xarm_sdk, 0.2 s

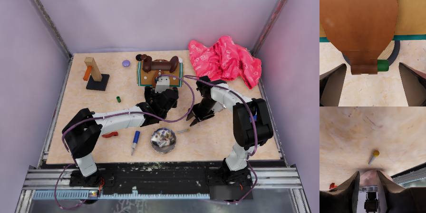R 252 -154 57, -11 23 -97, -89 -46 -1, 30. L 351 -12 137, 91 -4 -42, -5 -100 -1, 88. Camera -161 -26 951, 49 2 -87, 0 -100 -3
right.set_servo_cartesian([251.7, -153.5, 57.1, -179.6, 14.9, -62.5])
right.set_gripper_position(281)
left.set_servo_cartesian([351.2, -12.3, 136.8, -178.5, -65.1, -4.3])
left.set_gripper_position(822)

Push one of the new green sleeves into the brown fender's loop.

right.set_servo_cartesian([251.6, -153.6, 57.1, -179.6, 14.9, -62.6])
right.set_gripper_position(282)
left.set_servo_cartesian([357.4, -11.4, 129.0, -176.2, -64.8, -6.8])
left.set_gripper_position(448)
